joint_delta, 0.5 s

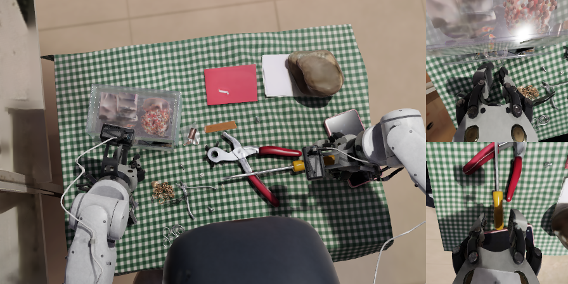R joints -72 -23 53 -104 -59 -57 29, 300 -248 59, -1 50 -86, 100 1 0, 49. L joints 98 -79 -77 -109 82 -4 -55, 369 177 27, 54 -19 -82, -32 -95 0, 12. Camera 184 11 1301, 15 -2 -99, -14 -99 0

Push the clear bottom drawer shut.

R500500500500500500500501 L472492505519502500493499
